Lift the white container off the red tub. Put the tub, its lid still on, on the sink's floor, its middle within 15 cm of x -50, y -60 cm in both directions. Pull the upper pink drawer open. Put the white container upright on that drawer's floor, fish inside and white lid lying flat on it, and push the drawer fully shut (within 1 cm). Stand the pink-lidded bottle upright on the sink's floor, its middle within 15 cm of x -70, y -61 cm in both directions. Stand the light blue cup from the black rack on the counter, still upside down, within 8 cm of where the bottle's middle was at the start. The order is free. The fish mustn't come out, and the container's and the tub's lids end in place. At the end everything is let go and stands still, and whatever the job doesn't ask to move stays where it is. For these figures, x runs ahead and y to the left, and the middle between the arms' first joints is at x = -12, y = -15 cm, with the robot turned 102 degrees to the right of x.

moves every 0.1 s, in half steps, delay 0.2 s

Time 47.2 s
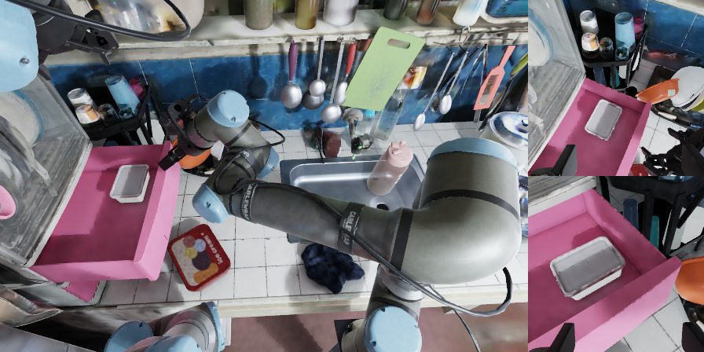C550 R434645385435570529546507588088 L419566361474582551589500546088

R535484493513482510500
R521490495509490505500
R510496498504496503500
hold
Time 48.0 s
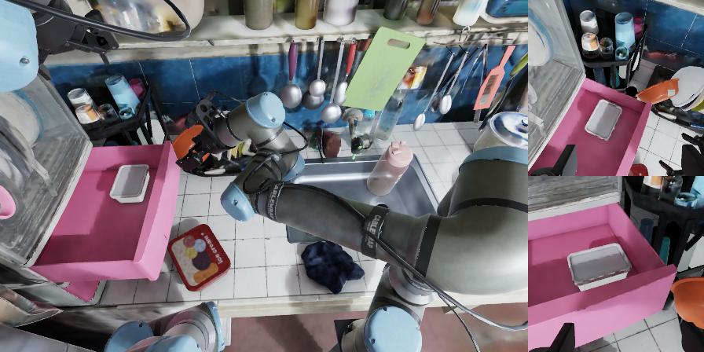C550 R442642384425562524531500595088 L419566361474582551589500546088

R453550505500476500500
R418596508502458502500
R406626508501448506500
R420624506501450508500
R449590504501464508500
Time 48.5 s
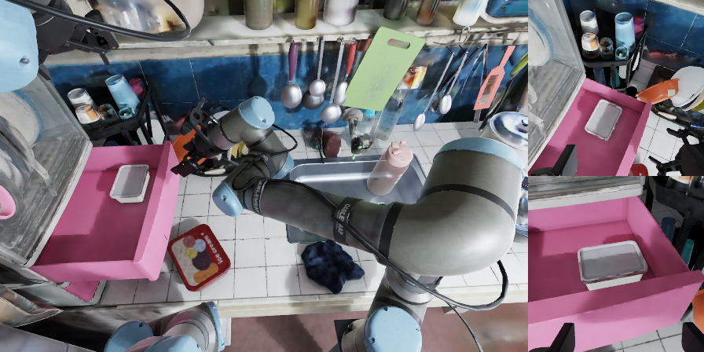C550 R433653384421561511514500599088 L419566361474582551589500546088

R477542503501484506500
R494510501
hold
hold
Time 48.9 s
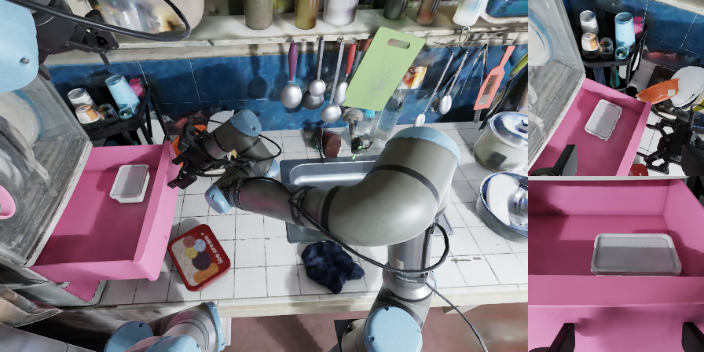C550 R424667385418557495494500600088 L419566361474582551589500546088

hold
R485502504
R446498510
R390492516
R342490514500500498500
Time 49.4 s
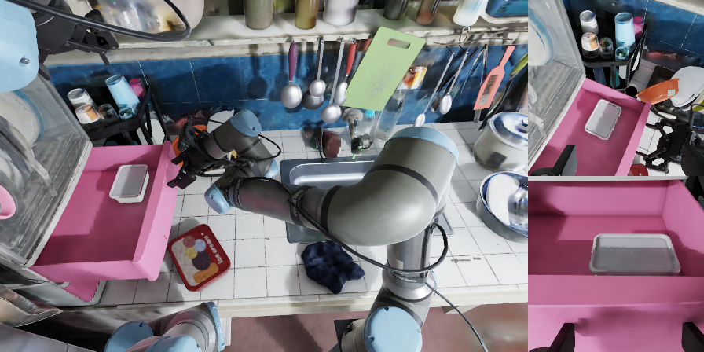C550 R422667386418557495494500600088 L419566361474582551589500546088

R315494506
R301500494
R307504480
R326510473
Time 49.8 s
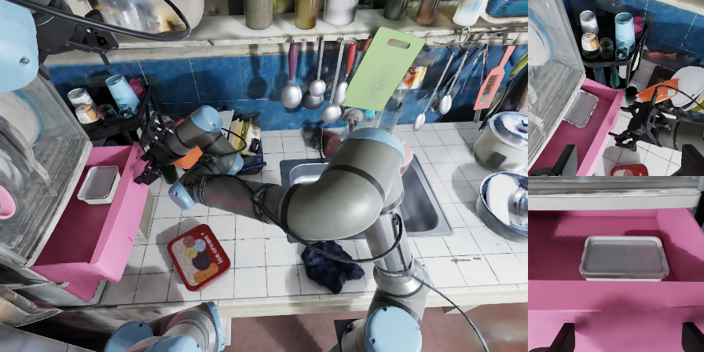C550 R394665388419558496494500600088 L419566361474582551589500546088

R363510469
R413510476
R462504486
R490502497
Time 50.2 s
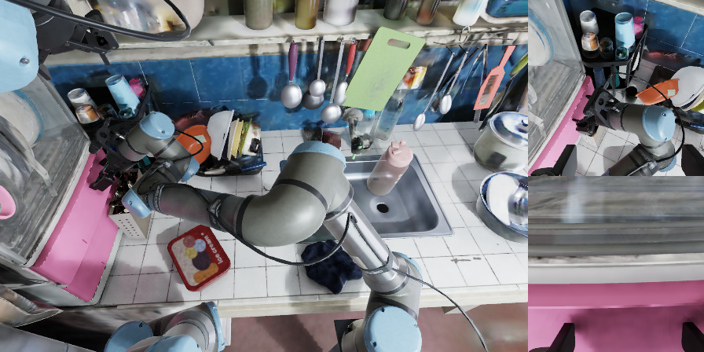C550 R365667384419558496494500600088 L419566361474582551589500546088

hold
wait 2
R506506499496500499500
R528524502488502496500
R564550506477506492500
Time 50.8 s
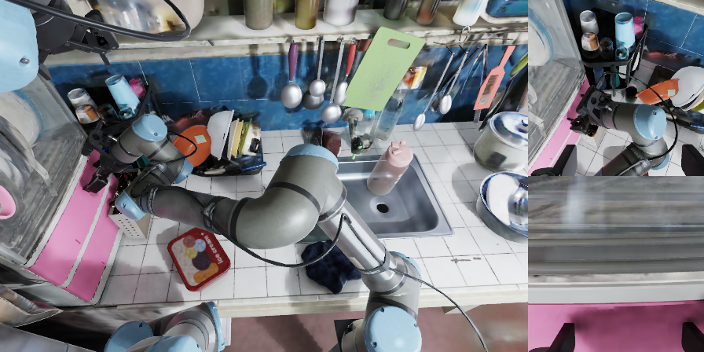C550 R362667383419558496494500600088 L419566361474582551589500546088

R602566508466510487500
R633580502454512483500
R659590494446516480500
R683594484439520478500
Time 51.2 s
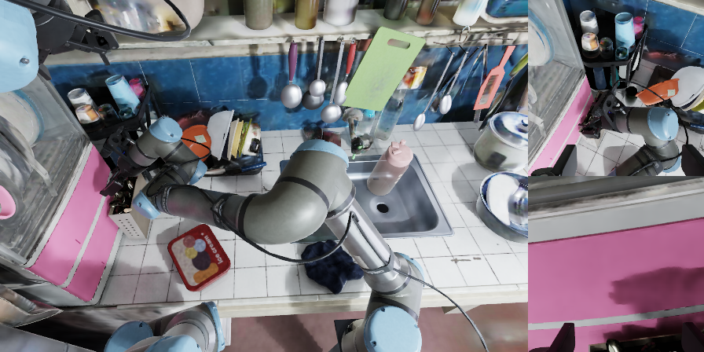C550 R375677383422562489499516599088 L419566361474582551589500546088

R697590468435524478500
R703582454430526479500
R701570440430526479500
R693558430432526481500
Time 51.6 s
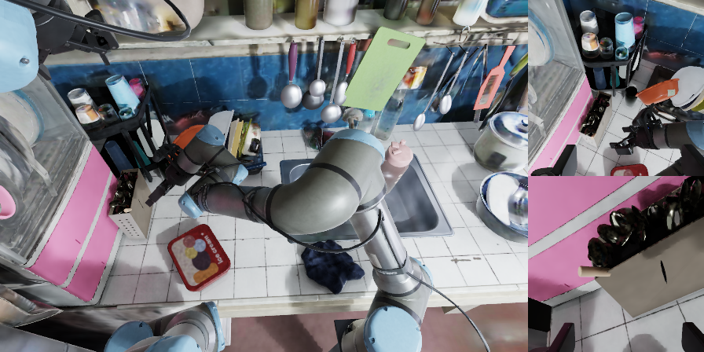C550 R408695379429565473516552584088 L419566361474582551589500546088

R680544424438526482500
R655532427444524485500
R627520435453520487500
R595512448463516490500
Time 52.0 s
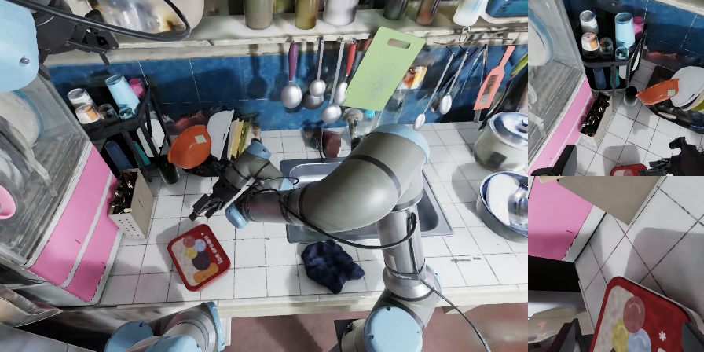C550 R443706366431559458535578551088 L419566361474582551589500546088

R558504466479510495500
R524500486490504498500
R507498497
hold
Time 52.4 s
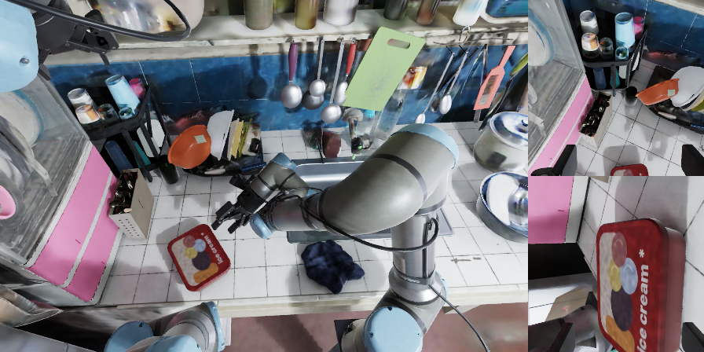C550 R459709358430553452544585530088 L419566361474582551589500546088

hold
hold
hold
hold
hold
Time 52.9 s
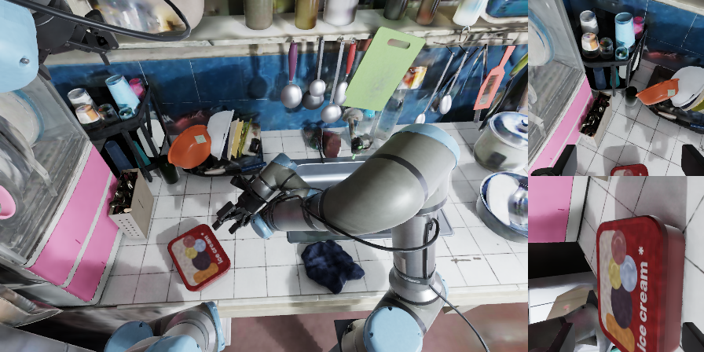C550 R459709357430553452544585529088 L419566361474582551589500546088

hold
R492518497
R476560488
R463598476500502500500
R468594473
R484552483
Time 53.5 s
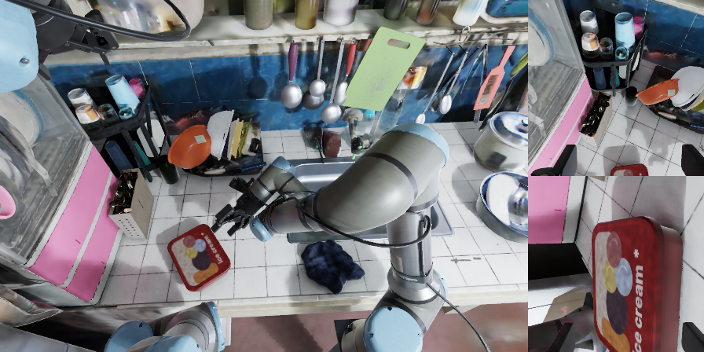C550 R457714356429553453543585530088 L419566361474582551589500546088

R495516495
hold
hold
hold
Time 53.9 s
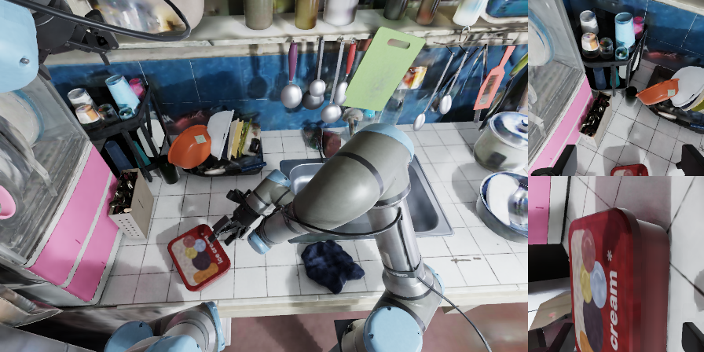C550 R454723354429553453544585529088 L419566361474582551589500546088

R500502500500500500460
R500502500500500500460
R500500500500500500460
R500500500500500500460
R500498500500500500460
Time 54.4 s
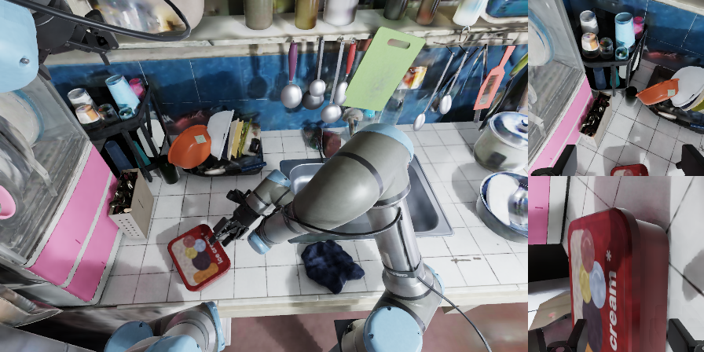C550 R454724354429553453544585529062 L419566361474582551589500546088

R500498500500500500460
R500498500500500500471
R500500500500500500483
R500498500500500500483
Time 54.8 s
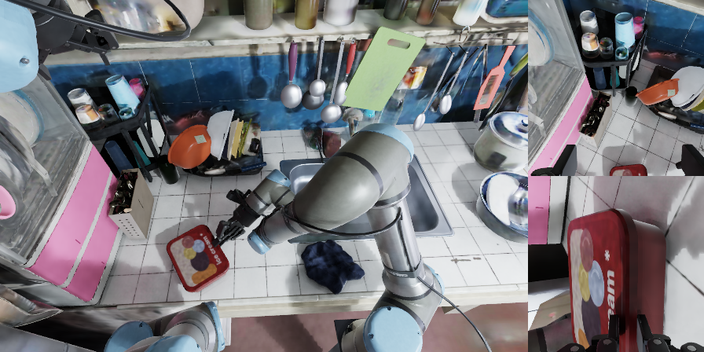C550 R454723354429553453544585529017 L419566361474582551589500546088

R500498500500500500483
R500486500
R500476500
R500466500
R498472500
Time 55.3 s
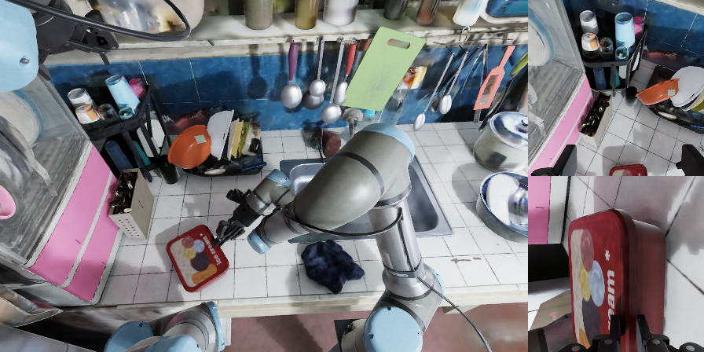C550 R454722354429553453544585529016 L419566361474582551589500546088

R498470500
R498468500
R500462500
R500464500
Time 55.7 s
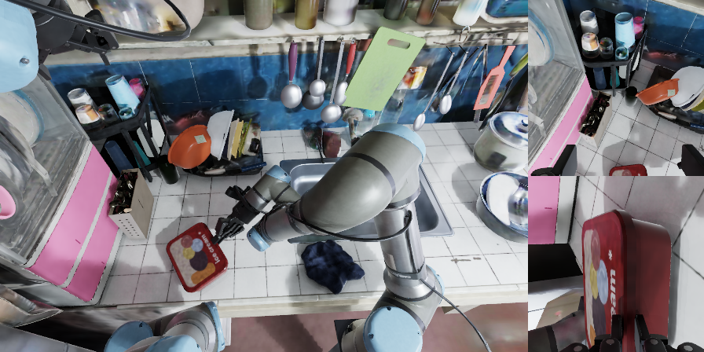C550 R454717354429553453544585529013 L419566361474582551589500546088

R500464500
R500464502
R500470502
R500470502
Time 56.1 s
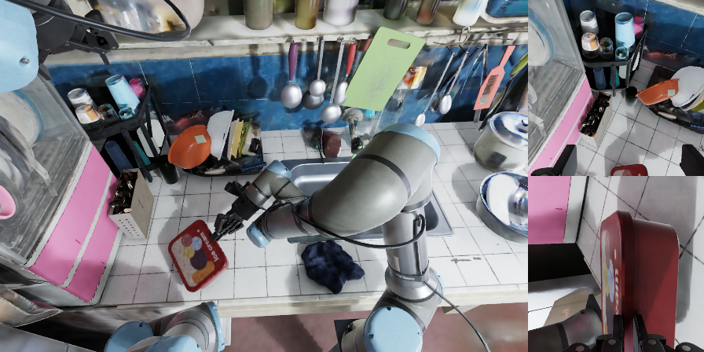C550 R454711354429553453544585529011 L419566361474582551589500546088

R500468500
R500462502
R500474502
R498486502
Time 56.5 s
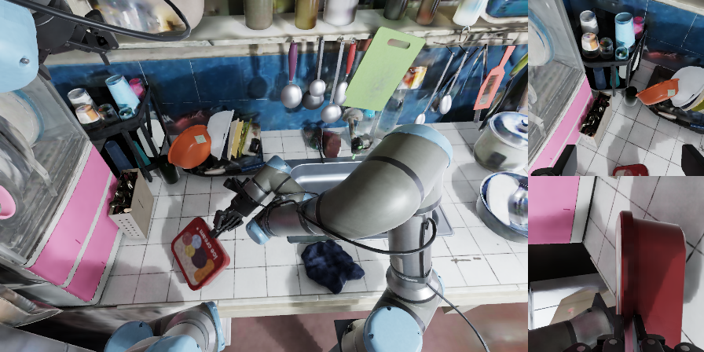C550 R454706354429553453544585529010 L419566361474582551589500546088

R500496500
R500496500
R500496500
R500496500
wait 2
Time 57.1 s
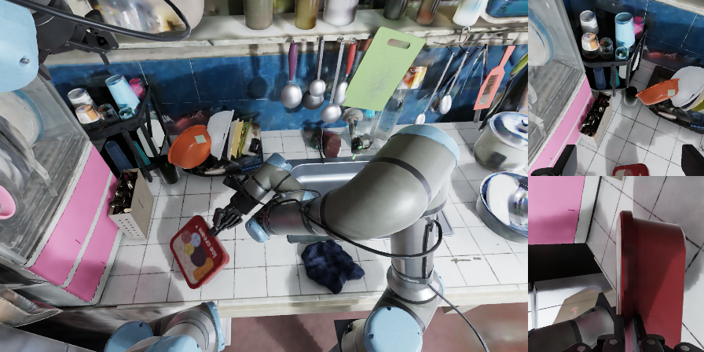C550 R454704354429553453544585529010 L419566361474582551589500546088

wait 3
R509498509500504500490
R536492532500512500490
R575484564500522500490
R617476593500534498490
R655472609500544498490
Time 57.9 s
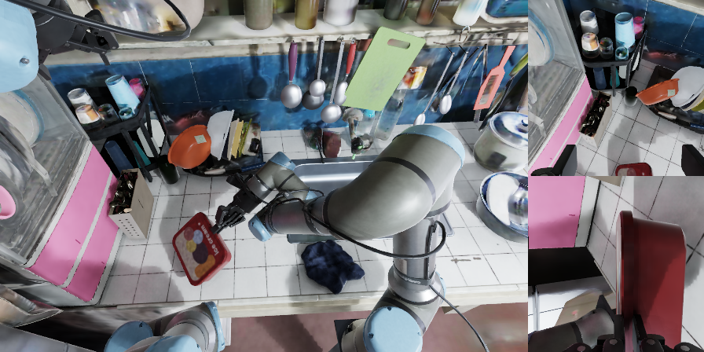C550 R458703357427552456545585527010 L419566361474582551589500546088

R687470612500552498490
R715468604500558500490
R732468586500562500490
R739470563500564500490
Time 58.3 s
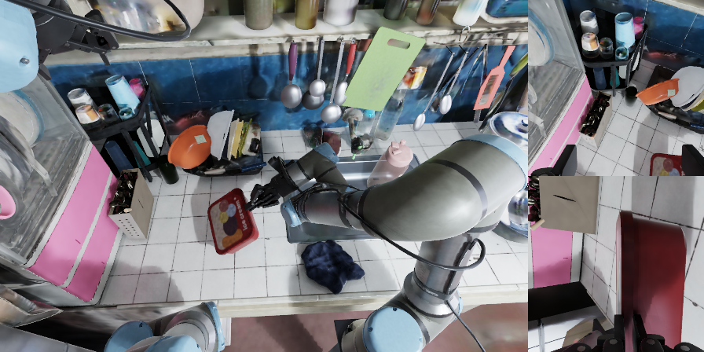C550 R487697376418553478551585513010 L419566361474582551589500546088

R737474538500564500490
R724478516500560500490
R705482495500556500490
R677486483500550500490
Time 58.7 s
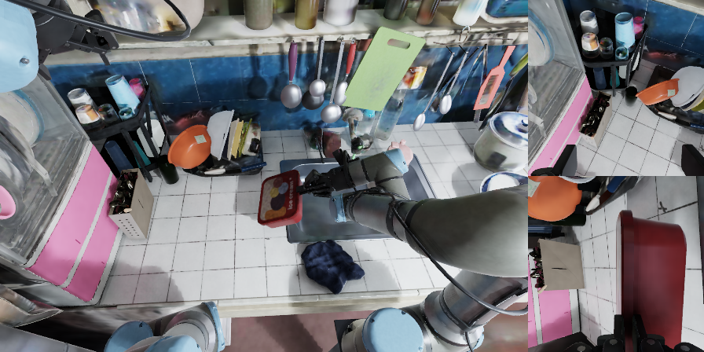C550 R530692387416553512552585492010 L419566361474582551589500546088

R644490474500544500490
R605492476500532500490
R564496481500520500490
R528500492500508500490
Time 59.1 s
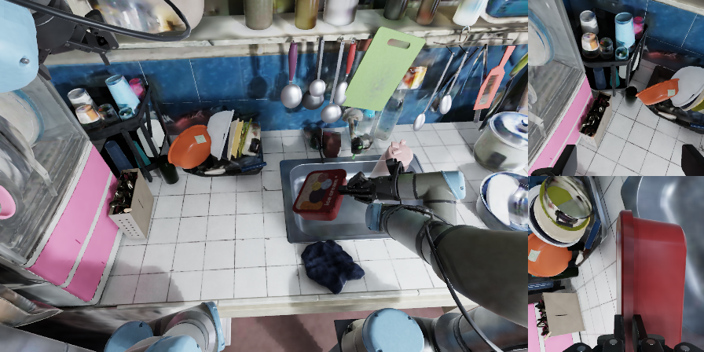C550 R561689384424553538547585477010 L419566361474582551589500546088

R506502499
hold
hold
hold
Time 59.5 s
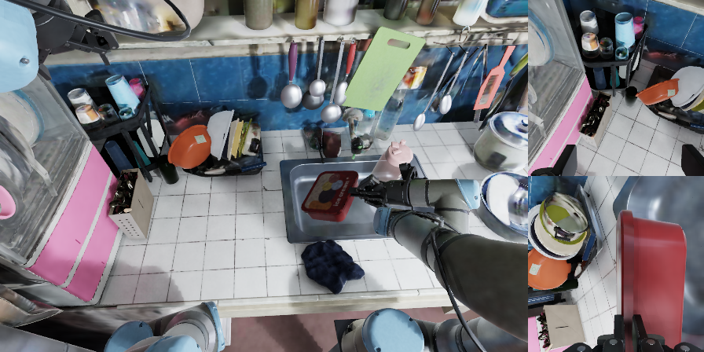C550 R567689382426553542546585474010 L419566361474582551589500546088

R501508508
R504524527500496500490
R506550552500494500490
R507580570500490500490
R506606578500488500490
R504626580500486500490
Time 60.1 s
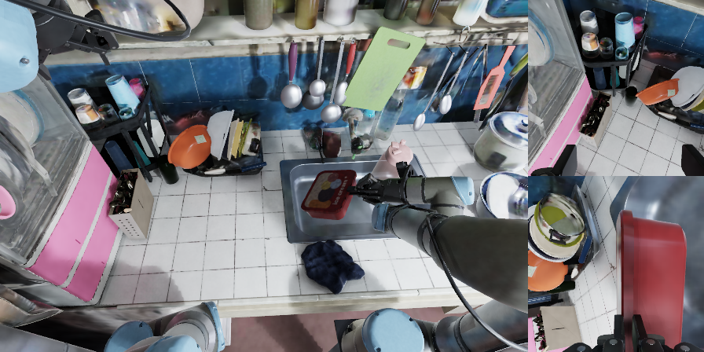C550 R568695388425553540546585475010 L419566361474582551589500546088

R501634571500488500490
R502630555500488500490
R500610538500490500490
R499572522500494500490
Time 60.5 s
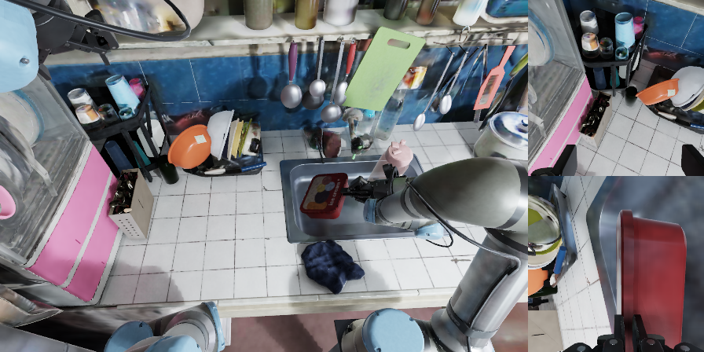C550 R569717402422553534548585479010 L419566361474582551589500546088

R498534510
R498508502
hold
hold
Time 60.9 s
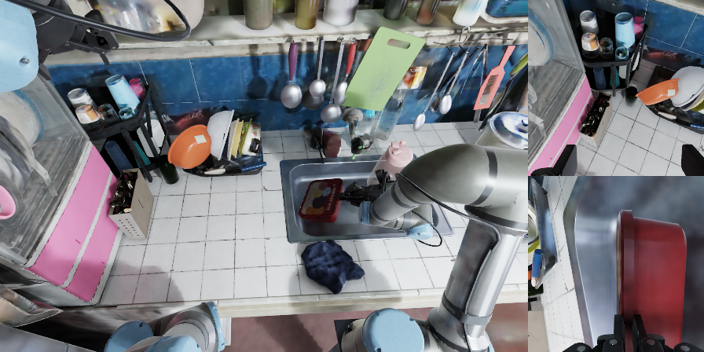C550 R569729406421553532549585480010 L419566361474582551589500546088

hold
R519520495
R560564481
R595600464
R587592463
R546550477500500500489
